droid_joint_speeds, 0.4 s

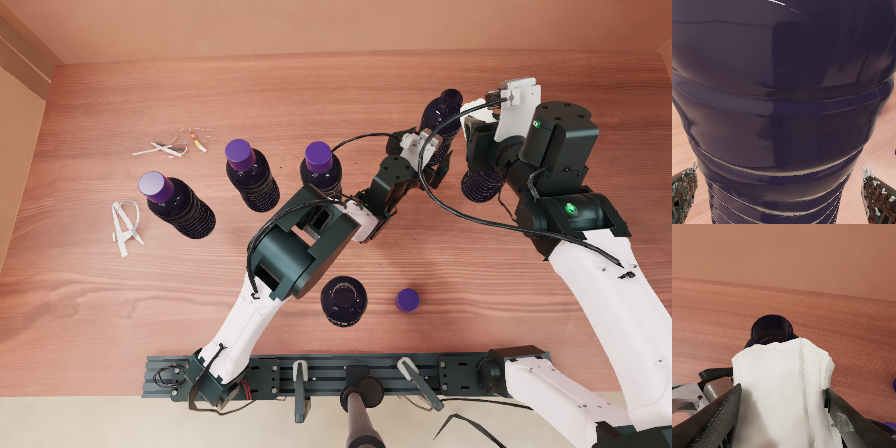R joints 6 72 54 -10 -3 -2, 400 -206 257, 86 13 -49, 14 -99 -1, 44. L joints -43 142 77 56 -3 0, 466 -168 79, 76 -63 -15, -64 -77 1, 91. Camera 58 28 787, 31 1 -95, -2 -100 -2

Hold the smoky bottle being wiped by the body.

[0.00, 0.00, 0.00, 0.00, 0.00, 0.00, 0.57, 0.00, 0.08, 0.16, -0.08, 0.00, 0.00, 0.00]
